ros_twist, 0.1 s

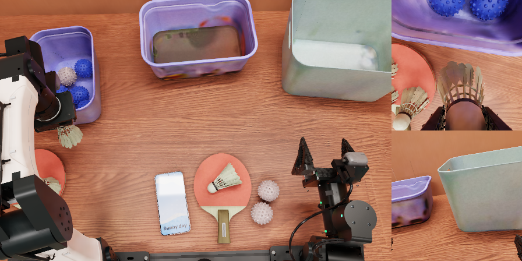R 242 -258 183, 100 0 -3, -1 -99 -16, 93. L 317 337 164, 3 5 -100, 25 -97 -4, 26. Camera 20 34 893, 35 -1 -94, -3 -100 0

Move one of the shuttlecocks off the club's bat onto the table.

right_twist: {linear: {x: 0.000, y: 0.000, z: 0.000}, angular: {x: 0.00, y: 0.00, z: 0.00}}
right_gripper: {position: 0.093}
left_twist: {linear: {x: 0.029, y: -0.137, z: -0.006}, angular: {x: -0.06, y: 0.23, z: -0.31}}
left_gripper: {position: 0.021}
